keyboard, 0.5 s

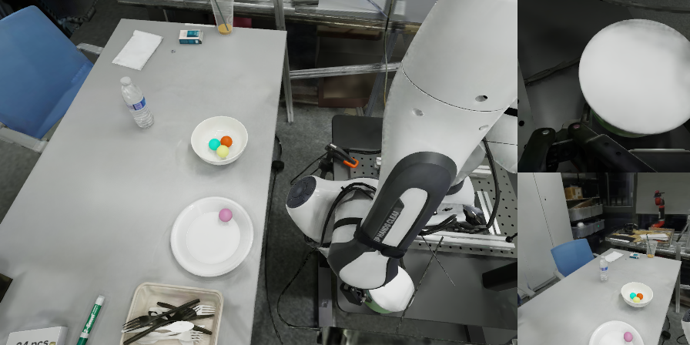R 267 732 136, 57 77 -30, -45 -1 -89, 87. Camera 776, 0 86 51, 100 0 0

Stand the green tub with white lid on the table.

> a54 r35 w37 q3 x15
